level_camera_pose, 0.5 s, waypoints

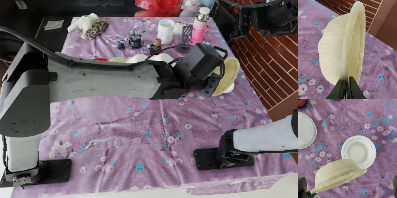R 305 253 406, -6 87 48, 99 0 11, 98. L 220 375 340, 69 47 55, 68 -17 -71, 6. Camera 561, 4 83 55, 100 -5 0
R576563351494587548599500511098 L555594335569547555568483429006

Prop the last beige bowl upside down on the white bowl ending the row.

L553589345562541567560530426000
